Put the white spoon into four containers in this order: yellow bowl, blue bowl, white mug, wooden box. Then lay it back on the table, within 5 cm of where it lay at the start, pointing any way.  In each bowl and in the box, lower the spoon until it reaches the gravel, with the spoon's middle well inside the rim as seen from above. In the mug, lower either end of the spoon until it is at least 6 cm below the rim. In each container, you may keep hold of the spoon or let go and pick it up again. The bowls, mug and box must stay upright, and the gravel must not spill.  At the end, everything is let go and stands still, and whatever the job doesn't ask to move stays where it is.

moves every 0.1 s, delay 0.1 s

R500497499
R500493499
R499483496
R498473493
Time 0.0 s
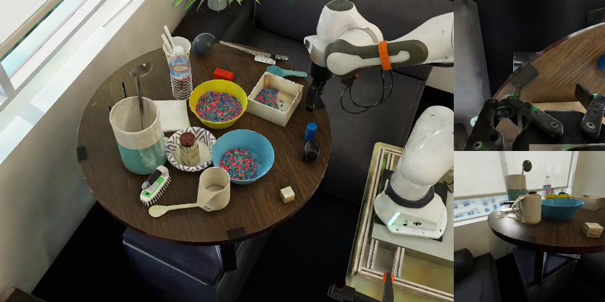C554 R573802512494599489456487411088e667698447

R492458486
R487446479500499500500
R476440468500497500500
R467439459501496500500
R455444451501494499491
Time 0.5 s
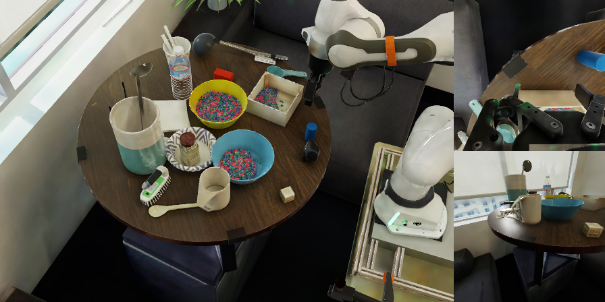C554 R569788508494599490459489410088e669699445

R447448447501492498491
R441453445501490497488
R437456446501490496500
R435458447501490495492
R433458447500490495500
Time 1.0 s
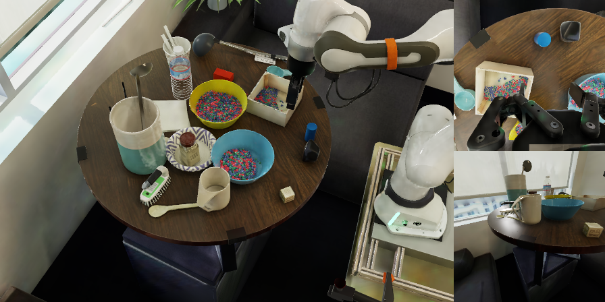C554 R550770489495600494470493405074e665698447

R432460447500490495491
R431461447500490495495
R430471447500490495491
R430480446501490495495
R430497447501489495491
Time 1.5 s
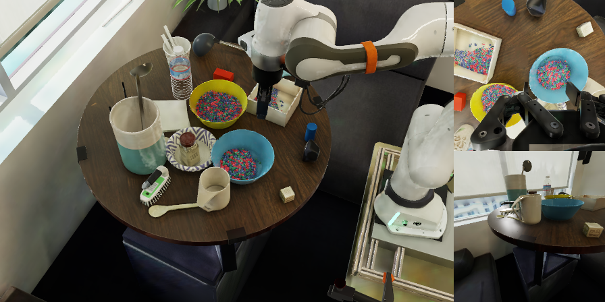C554 R530758471498600497483497401064e650694451

R430510448502489494495
R430521450503489494492
R429528451504490495500
R428531451504490496491
R426532450504490497495
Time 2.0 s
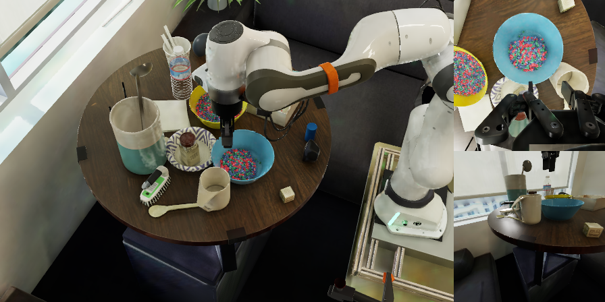C554 R504764448503600499500499400050e623696453

R425531450504489498491
R424530450504490498495
R430527455504491498492
R438523461504493498500
R452516472503495498500
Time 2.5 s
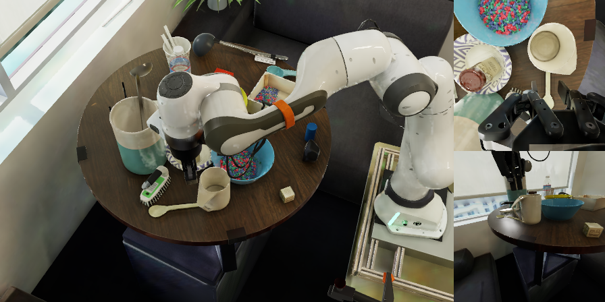C554 R481777429505600504515503401039e597707452

R464509481503497498500
R477501491
R486495497
R492493500
R496493501
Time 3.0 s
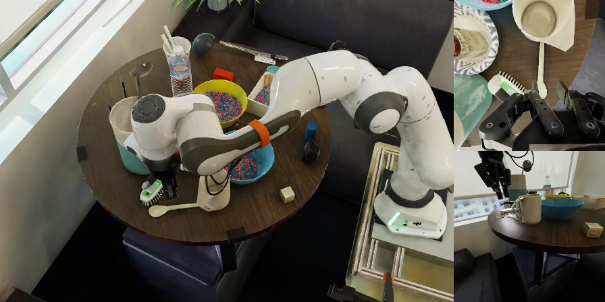C554 R471783423506600505520504402037e584718448

R498494501
R499495501
R499496501
R499497501
R499497500
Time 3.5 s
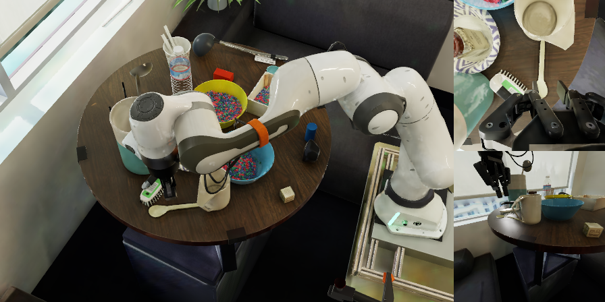C554 R470781423506600506519504402037e583718448

R499498500
R499498501
R499498501
R499498501
hold
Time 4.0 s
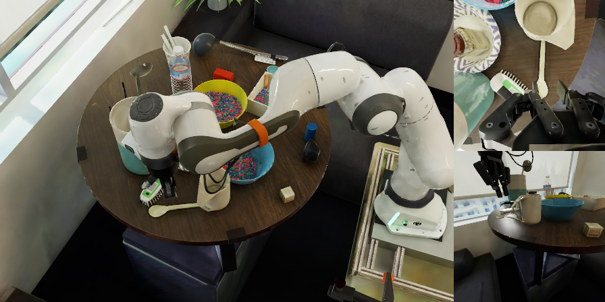C554 R470781423506600506520505402037e583719448

hold
hold
hold
hold
hold
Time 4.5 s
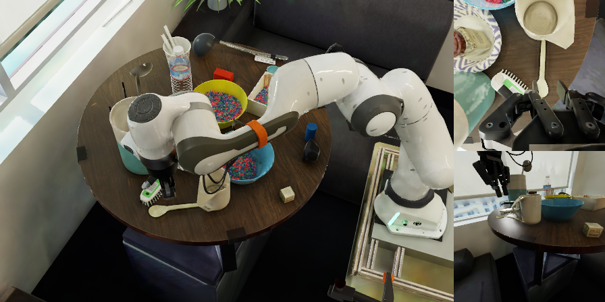C554 R470781423507600507519506402037e582720447

hold
R501503499
R502507499500500498500
R502516500500500495500
R501524500501501493500
R499534500502501492500
R496541500502501491500
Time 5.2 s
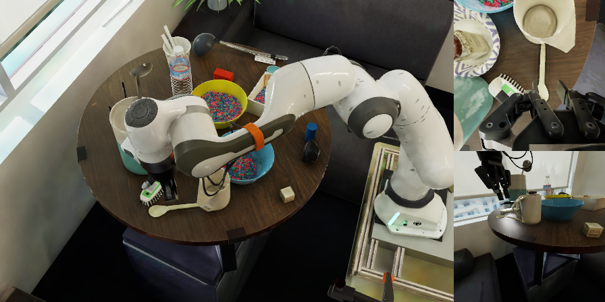C554 R471785423512599508519505402037e580722447

R496543500502501493500
R495543501501501494500
R496537502501500497500
R497531503
R496522503
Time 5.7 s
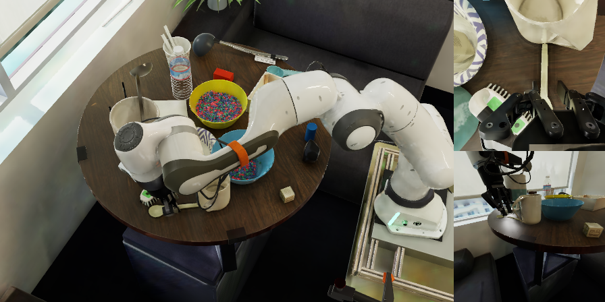C554 R472801423522597509519505402037e574731446

R496518502
R497514503
R498512503501500502500
R498509503
R498510503
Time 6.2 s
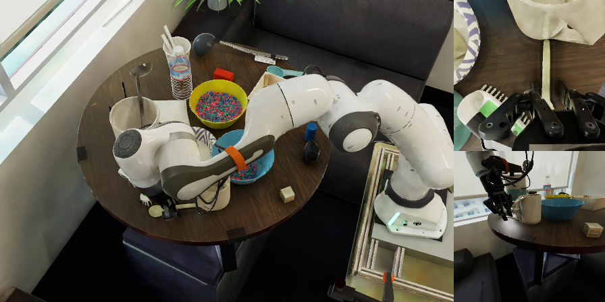C554 R471805423522597509519505402037e572733446

R498510503
R498510503
R498510503
R498510503
R498510503
R498510503
R498510503
R498510503
R499508502501500501495
R499506502500500500495
R499504501500500500464
R500502501500500500468
R500503501500500500471
R500503502500500500481
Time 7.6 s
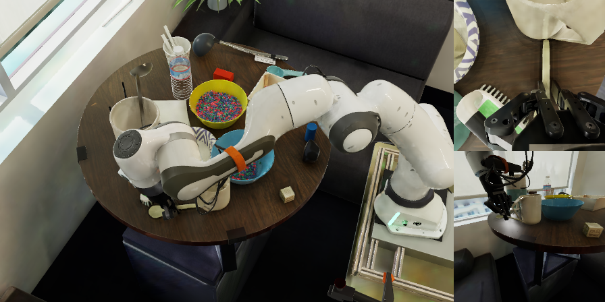C554 R471805423522597509519505402015e572733446

R500503502500500500488
R500503502500500500488
R498499501500498500488
R496496500500496500490
R493487499499491501490
R490479498498485502490
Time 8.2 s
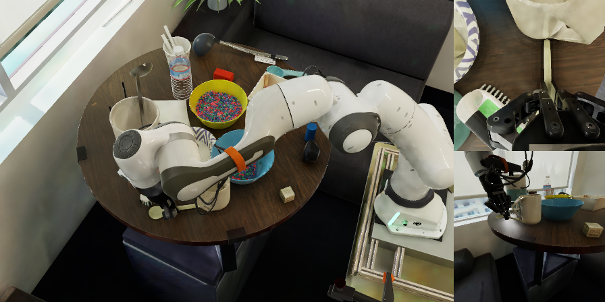C554 R471805422522597509519505402012e572733445

R489470501496479507490
R490464503493476511490
R494461510490475516490
R502459517487476520490
R515457531486482521490
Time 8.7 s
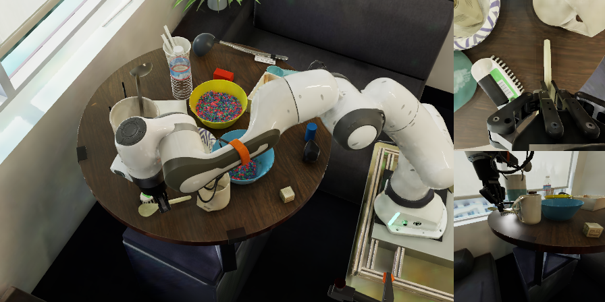C554 R465796421511599507538503408012e574730446

R528457542485487520490
R539455556487495518490
R545455565489501516490
R548455570491505515490
R547456572492508515490
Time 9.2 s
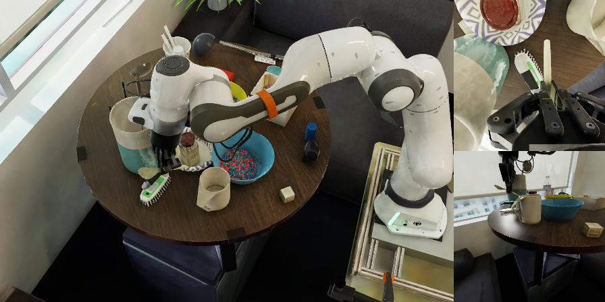C554 R465777439484598490549499413012e596708458

R545463573492508515490
R543470575492507515490
R541484576493504516490
R539494577493501517490
R538507577493499517490
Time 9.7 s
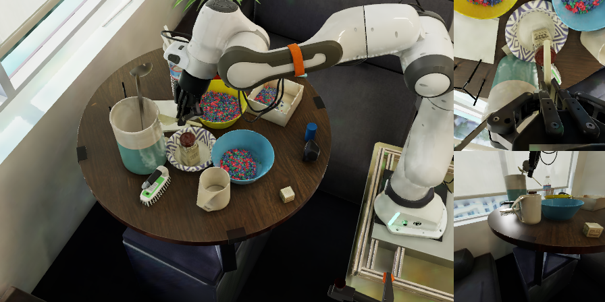C554 R476762467467593482542497409012e616698460

R538514578494497517490
R535521573494496517490
R533525568495496518490
R528531553496497517490
R524536541497497515490
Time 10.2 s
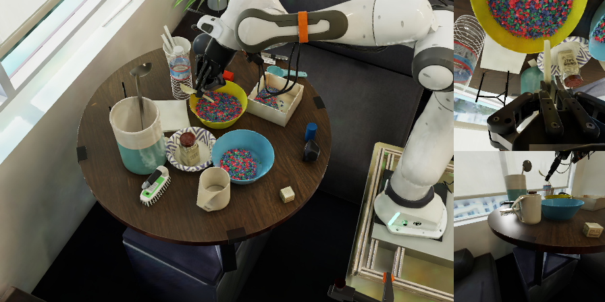C554 R486768495453583471547496412012e624696462

R519539525498498512490
R513540514499499510490
R509535509500501508490
R507529507501502506490
R506519507502502504490
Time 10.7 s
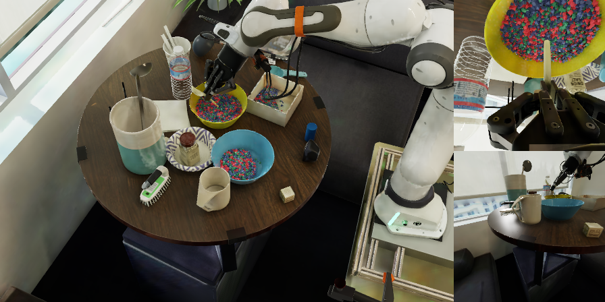C554 R491781501446576465552497414012e623696464

R506511507502503504490
R506507507502503503490
R506507507502503503490
R506507507502503503490
R506507507502503503490
R506507507502503503490
R506507506502502503490
R506507506502502503490
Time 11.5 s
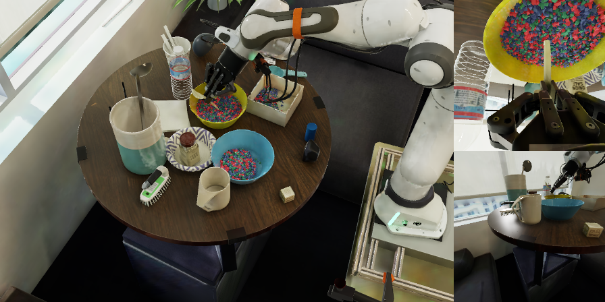C554 R490783502445576465552498414012e623697465

R507507505502502502490
R507507505
R508507505
R508502505
R508496505
R508481504
R508467502
R512454492501501501490
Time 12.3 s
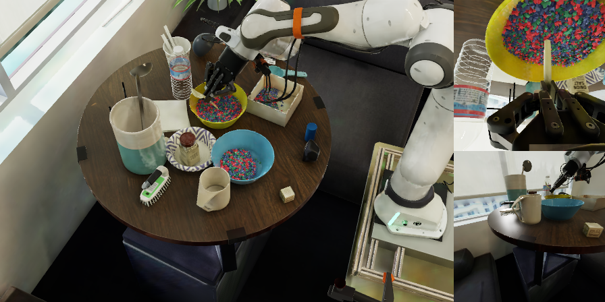C554 R490782502443575465551499414012e624696464

R516447481500499501490
R523454461499497501490
R529464445499495501490
R536480429498494500490
R542492419498493500490
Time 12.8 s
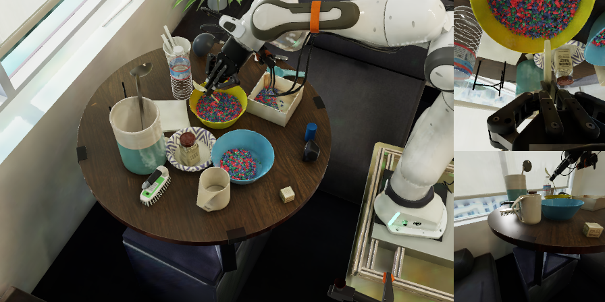C554 R492766491442572462555501417012e632695459

R545499416497493501490
R545502416497493503490
R542510429497494503490
R537518442498494504490
R529532464499495505490
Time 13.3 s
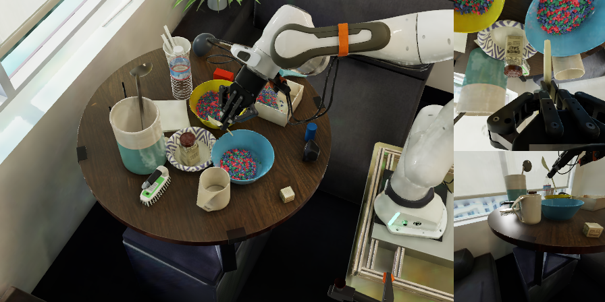C554 R503766460448571452566498425012e646694450

R521542479499496505490
R514547493499497504490
R509547500500498504490
R505538504500500503490
R502530506
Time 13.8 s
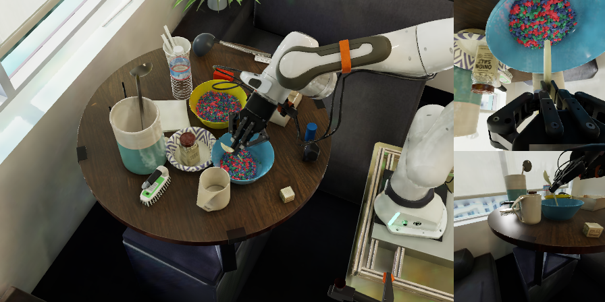C554 R510780450449568447571498430012e649694450

R501519506
R500511505
R501505505501501502490
R501506505
R501506505
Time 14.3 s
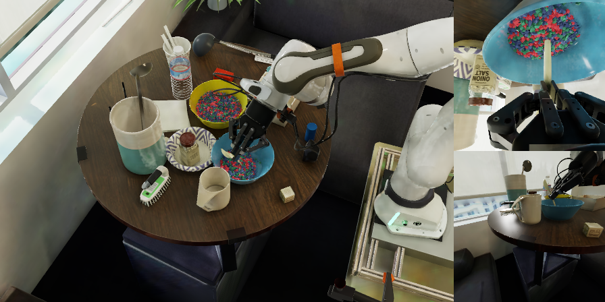C554 R510785451449567446572498430012e646694451

R501506506
R501505506
R501505506
R501505506
R501505506
R501505506
R501506505
R502506504
R502506503
R503506502
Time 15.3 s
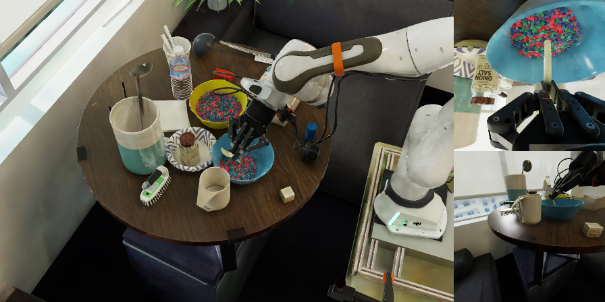C554 R509785451448567447571499430012e646694451

R503506502
R503500502
R503494502
R500480499
R498465496500501501490
R492445486
R488430476499501501490
R481424462497500501490
R476425452496500501490
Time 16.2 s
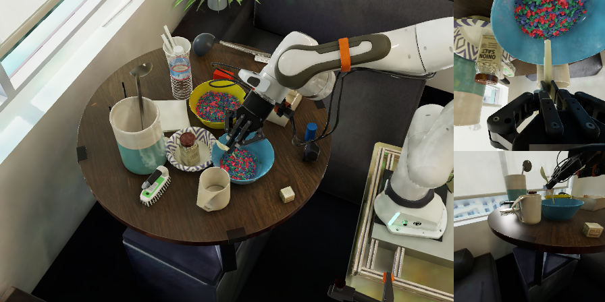C554 R505773449445565447570502429012e649694450

R473437447496499501490
R470449447496499501490
R473472456497500500490
R474491465497501500490
R481517478497501499490
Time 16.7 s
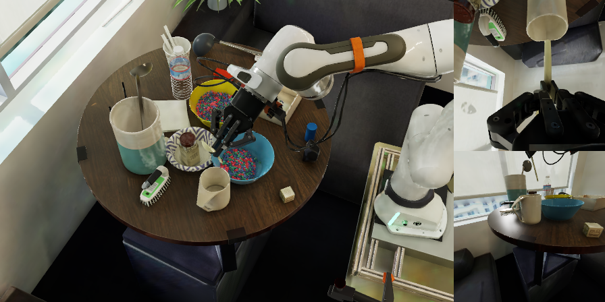C554 R497753431443560444571502430012e649694449

R487535488497501499490
R493547497
R499554502
R502550503
R504544502
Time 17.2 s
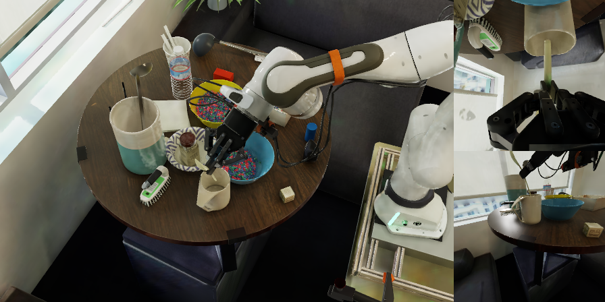C554 R493768428443559443571499429012e641694451

R503531501
R502521500
R501511499
R501504499
hold
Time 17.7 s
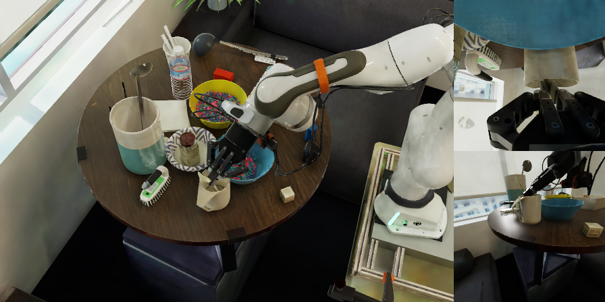C554 R494782428444560443571499430012e636694452

R500496499
R500495499
R500494499
R500494498
R500494498
R500495498
R500495499
R500495499
R500495499
R500495499
R500495499
R500495499
R500495499
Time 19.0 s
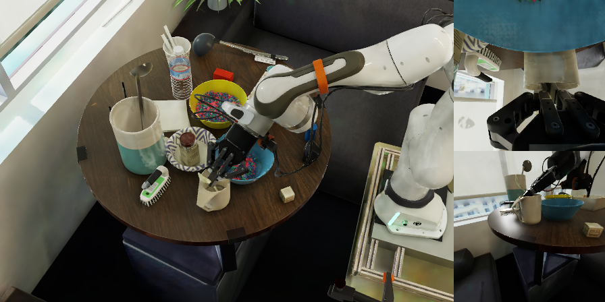C554 R494782428443559443571500430012e635694452

R500495499
R500495499
R501496500
R501497500
hold
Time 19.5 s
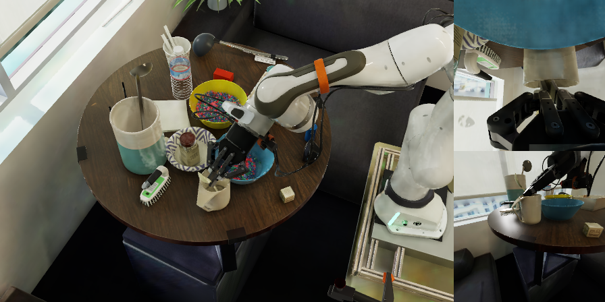C554 R494781428443559443571500430012e636694452

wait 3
R500495500
R500490499
R498474497
R497460496
R495443495
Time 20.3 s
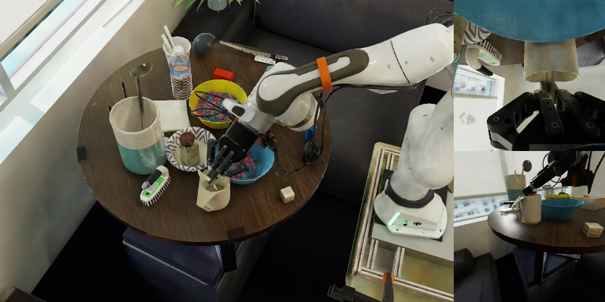C554 R494777428442558443571501429012e638694451

R496432494
R501437503500500498490
R507446513500501497490
R517468534500503496490
R525485552500505496490
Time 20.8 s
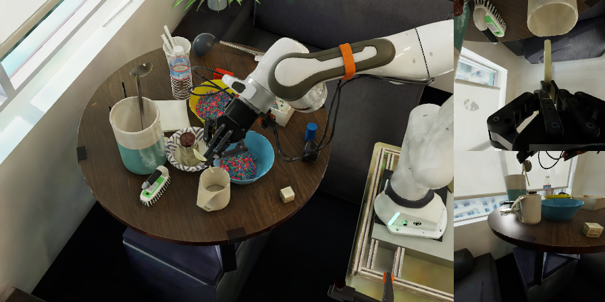C554 R493755428439556444569503428012e646694450

R534503568500506496490
R543515577501507495490
R549522581501506495490
R552524580502506496490
R552524579502505497490
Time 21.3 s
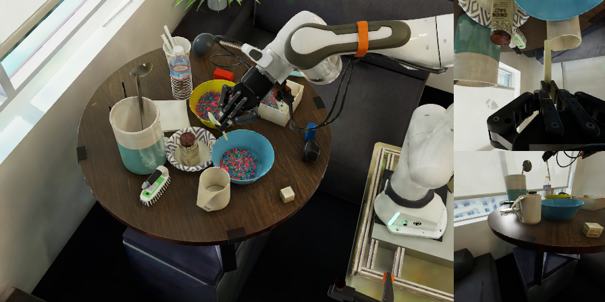C554 R502753455434556450561500421012e655695450

R551524578502505497490
R550525577502505497490
R549525577502505497490
R549526576502505497490
R548526576501505497490
